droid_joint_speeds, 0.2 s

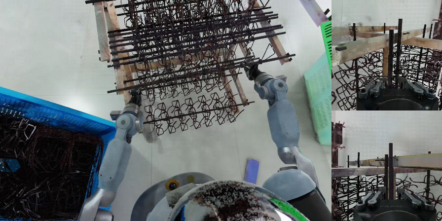R joints -58 56 48 79 120 -11 32, 572 -594 476, 82 -18 -54, -54 6 -84, 25. L joints 37 -76 7 -86 -121 -15 -32, 638 -8 476, 79 -36 -50, 52 -6 86, 26. Camera 122 37 1389, 35 -13 -93, -35 -94 0

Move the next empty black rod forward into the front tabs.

[0.21, -0.01, -0.11, -0.33, -0.07, -0.08, -0.19, 0.75, -0.09, -0.12, 0.04, 0.28, 0.00, 0.05, 0.14, 0.75]
